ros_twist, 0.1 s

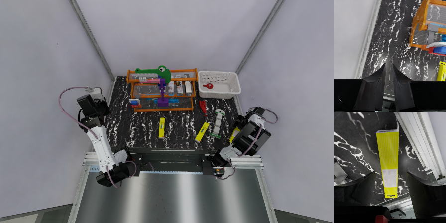R 217 -491 51, 22 -15 -96, -54 -84 0, 67. L 246 402 297, 80 18 -57, 23 -97 0, 14. Camera -152 17 975, 49 2 -87, 3 -100 -1

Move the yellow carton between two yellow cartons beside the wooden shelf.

right_twist: {linear: {x: 0.003, y: -0.002, z: -0.036}, angular: {x: 0.00, y: 0.00, z: 0.00}}
right_gripper: {position: 0.067}
left_twist: {linear: {x: 0.000, y: 0.000, z: 0.000}, angular: {x: 0.00, y: 0.00, z: 0.00}}
left_gripper: {position: 0.014}
